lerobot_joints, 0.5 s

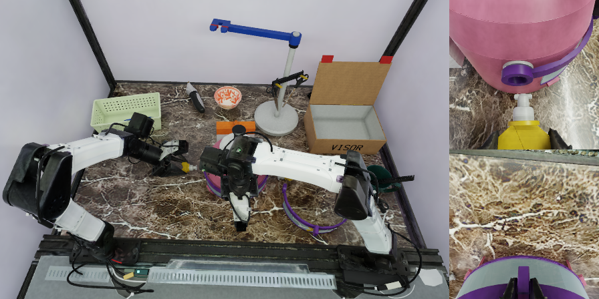R joints 75 127 118 -81 3 -113, 143 4 106, 3 -3 -100, -6 100 -3, 10. L joints -18 87 47 -28 47 59, 249 186 98, 1 -78 -62, -100 -4 3, 41. Camera -198 36 863, 56 2 -83, 4 -100 0
{"right_j1.pos": 74.8, "right_j2.pos": 127.2, "right_j3.pos": 117.8, "right_j4.pos": -81.3, "right_j5.pos": 2.7, "right_j6.pos": -112.7, "right_grip.pos": 11, "left_j1.pos": -17.6, "left_j2.pos": 86.8, "left_j3.pos": 46.8, "left_j4.pos": -28.0, "left_j5.pos": 47.4, "left_j6.pos": 59.5, "left_grip.pos": 45}

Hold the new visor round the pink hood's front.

{"right_j1.pos": 74.8, "right_j2.pos": 127.2, "right_j3.pos": 117.8, "right_j4.pos": -81.3, "right_j5.pos": 2.7, "right_j6.pos": -112.7, "right_grip.pos": 0, "left_j1.pos": -17.9, "left_j2.pos": 87.0, "left_j3.pos": 47.3, "left_j4.pos": -26.4, "left_j5.pos": 46.2, "left_j6.pos": 58.1, "left_grip.pos": 34}
